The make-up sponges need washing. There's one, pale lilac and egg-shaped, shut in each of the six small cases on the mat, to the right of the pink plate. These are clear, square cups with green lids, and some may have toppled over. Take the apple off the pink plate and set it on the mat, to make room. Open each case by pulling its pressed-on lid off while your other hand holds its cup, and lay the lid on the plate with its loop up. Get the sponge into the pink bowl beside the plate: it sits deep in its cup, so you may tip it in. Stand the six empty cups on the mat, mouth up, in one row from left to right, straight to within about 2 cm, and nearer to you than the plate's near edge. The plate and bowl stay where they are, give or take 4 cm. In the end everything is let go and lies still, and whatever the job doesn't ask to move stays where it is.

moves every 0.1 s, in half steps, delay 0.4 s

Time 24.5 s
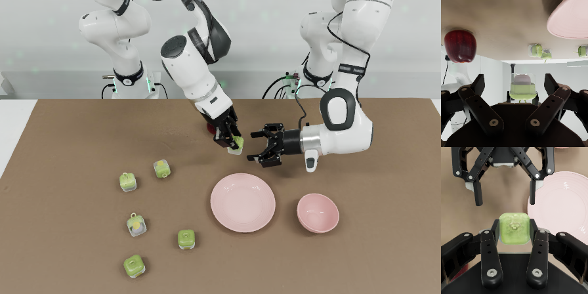C553 R515682390547588490479500402045e421583486 L521689392410540517481500402088e603590473

R520504492 L498510492
R520504494 L496510496
R518504494 L494508496
R514502496 L494508498
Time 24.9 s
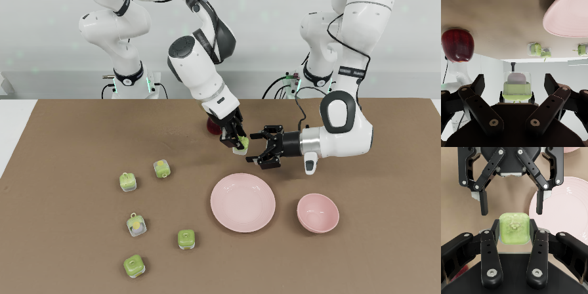C553 R519682390547588490479500402045e422584484 L520689390410539518480499402088e603591472

R508502498 L494508498
R504502498 L496510498
L496510496
L498510496
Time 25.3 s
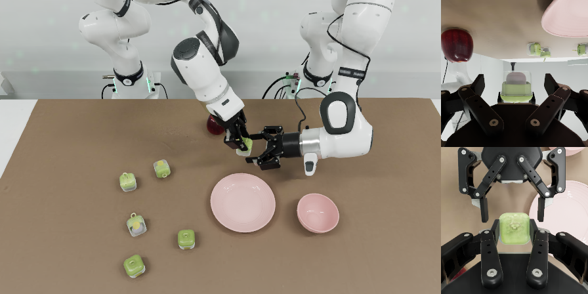C553 R522683389547588490480500402045e423584482 L520689390410539518480499402088e603591471

L498510496
L498510496
L498510496
L498508498
L498506498
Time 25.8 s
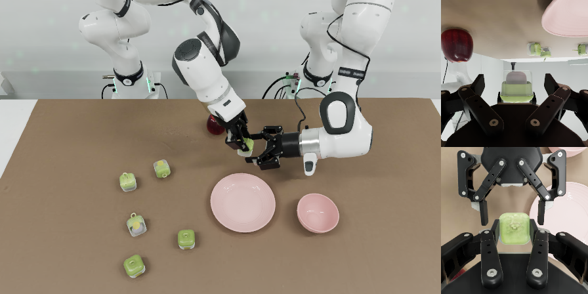C553 R523683389547588490479500402045e423585481 L520689390410539518480499402088e603591471

hold
hold
L504496500
L504496500
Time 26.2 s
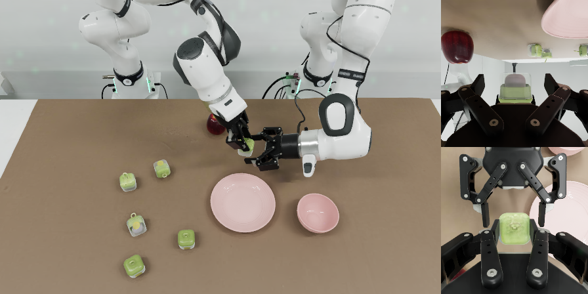C553 R523683389546588490478500402045e423585481 L520690390410539519479499402088e603592470

L504496500
L502496502
L500498502
hold
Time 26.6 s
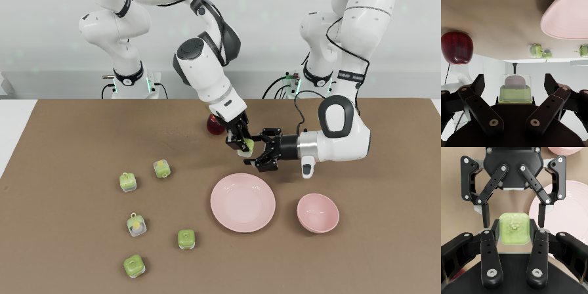C553 R523683389546588490478500403045e424585481 L519690389410539520478500402088e603592469

hold
hold
hold
hold
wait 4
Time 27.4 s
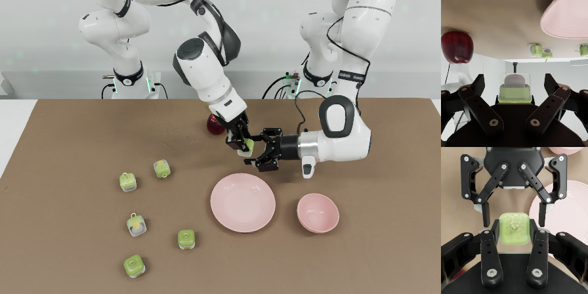C553 R523683389545589490478500402045e424585481 L519690389410539520478500402088e603592469

hold
hold
hold
hold
